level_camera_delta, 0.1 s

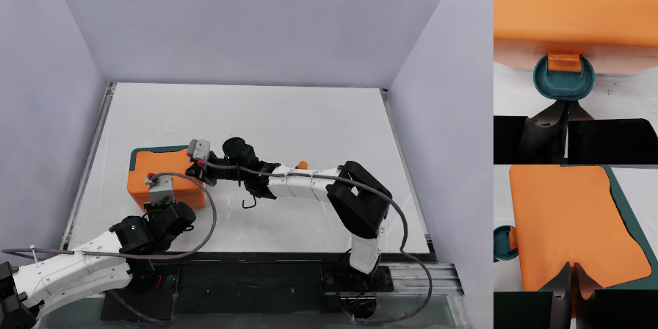R -143 770 448, -95 24 19, 16 -16 97, 0. L -200 843 357, -11 56 82, 99 -1 14, 0. Camera 940, 3 85 52, 100 -3 0

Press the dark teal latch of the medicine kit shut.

R507527495494500491500 L497472502502498501500
